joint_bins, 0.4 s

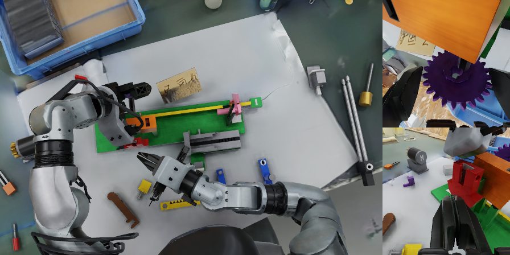R joints -32 -22 55 -27 30 26 -25, 251 80 94, 70 68 -22, 70 -72 1, 0. L joints -98 40 -74 57 56 -67 -8, 387 65 99, 28 -49 -82, 14 87 -47, 77. Camera 155 4 824, 17 -5 -98, -30 -95 0

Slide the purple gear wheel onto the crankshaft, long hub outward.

128 128 128 128 128 127 128 0 128 130 128 126 128 129 129 112
